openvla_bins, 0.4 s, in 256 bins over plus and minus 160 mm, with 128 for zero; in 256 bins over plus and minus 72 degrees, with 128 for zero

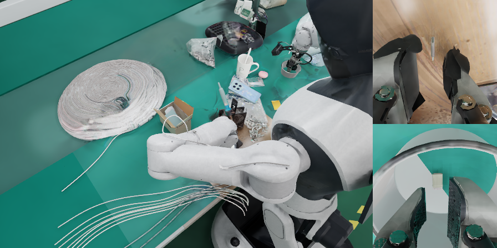R 575 -304 1502, -4 52 85, 60 -67 44, 16. L 141 167 1198, 0 56 83, -34 -78 52, 16. Camera 1106, 0 -56 -83

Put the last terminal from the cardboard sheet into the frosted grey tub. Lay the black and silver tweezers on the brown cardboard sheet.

125 107 81 127 127 127 35 114 105 94 127 126 128 50
